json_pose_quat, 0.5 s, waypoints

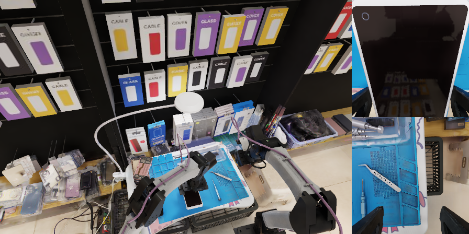R 273 -312 168, 33 1 -94, 0 -100 -1, 54. L 213 -46 88, -3 8 -100, 3 -100 -8, 76. Camera -139 99 1000, 66 -14 -74, -21 -98 0
{"right": {"position": [0.273, -0.312, 0.168], "rotation": [0.004, -0.986, 0.001, -0.167], "gripper": 0.054}, "left": {"position": [0.213, -0.046, 0.088], "rotation": [0.039, -0.999, -0.013, 0.012], "gripper": 0.076}}

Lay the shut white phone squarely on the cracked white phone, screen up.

{"left": {"position": [0.209, 0.072, 0.153], "rotation": [0.008, -1.000, -0.007, 0.004], "gripper": 0.070}}
